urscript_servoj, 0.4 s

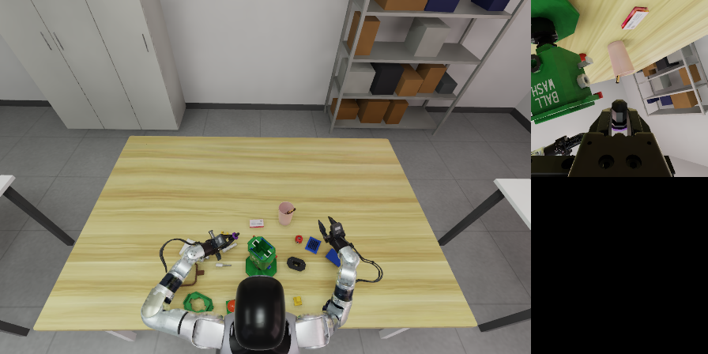R joints -25 -36 -30 -17 18 50 41, 373 -241 275, 94 33 -10, -34 94 -11, 37. L joints -30 74 -29 -11 -47 10 -31, 335 118 197, 58 -72 -38, 81 49 31, 15. Camera -130 5 1116, 65 -2 -76, 0 -100 3
servoj([-0.4328, -0.6256, -0.5165, -0.2902, 0.3200, 0.8762, 0.7234]) # right
rq_move(144) # right
servoj([-0.5214, 1.2932, -0.5071, -0.1893, -0.8196, 0.1689, -0.5375]) # left
rq_move(209) # left

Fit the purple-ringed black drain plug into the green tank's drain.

servoj([-0.4634, -0.4053, -0.8230, -0.1472, 0.3915, 0.8353, 0.5730]) # right
rq_move(147) # right
servoj([-0.6951, 1.2841, -0.6300, -0.1126, -1.0918, 0.6999, -0.6850]) # left
rq_move(255) # left
